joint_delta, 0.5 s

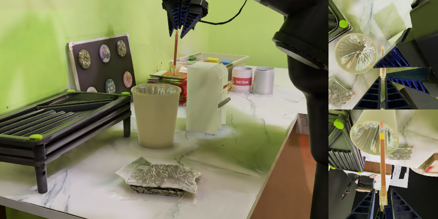R joints 50 -148 -68 -90 -165 60 7, 388 -47 284, -2 64 -77, -97 -20 -14, 27. L joints -121 43 -67 -77 112 92 44, 382 -38 307, 14 -24 -96, -43 -89 16, 8. Camera -77 886 383, 45 -85 -28, -88 -47 1

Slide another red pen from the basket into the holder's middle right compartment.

R530499461497533500521473 L499500500500500499500492
